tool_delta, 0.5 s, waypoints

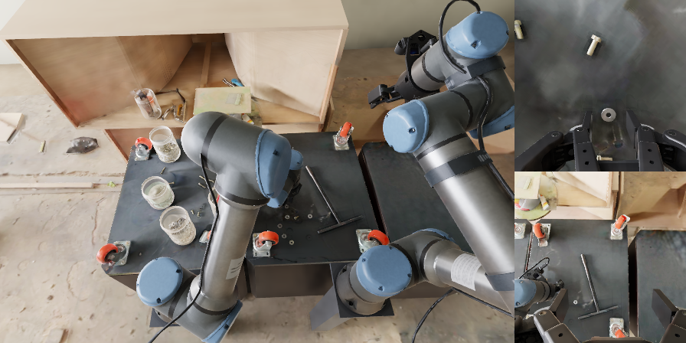R 337 532 572, -4 89 46, 100 1 7, 88. L 99 1060 558, 0 100 0, 74 0 67, 40. Camera 1089, -2 83 56, 100 2 0

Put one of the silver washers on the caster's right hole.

L500500516500500500501
